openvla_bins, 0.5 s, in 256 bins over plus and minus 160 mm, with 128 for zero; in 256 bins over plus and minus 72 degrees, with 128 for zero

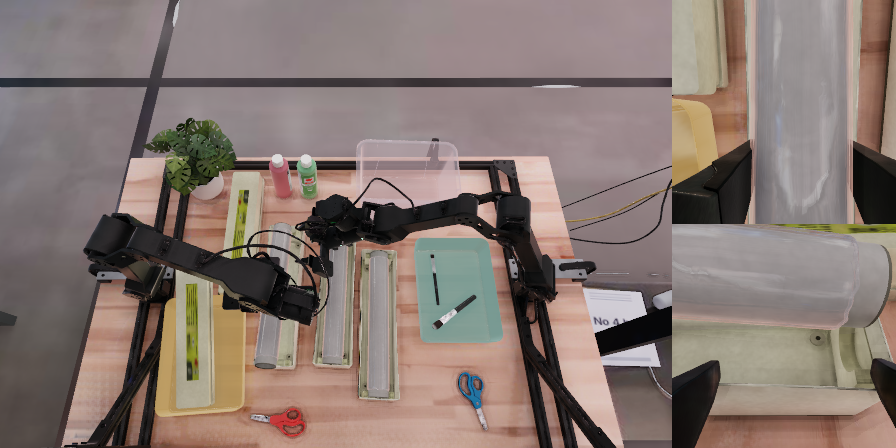R -85 51 1028, -80 24 55, 3 -90 43, 79. L -136 168 926, 0 23 97, 100 4 -1, 44. Camera 1025, 0 -43 -90

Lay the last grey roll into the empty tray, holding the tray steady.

127 127 125 128 127 128 255 133 131 141 126 128 127 0
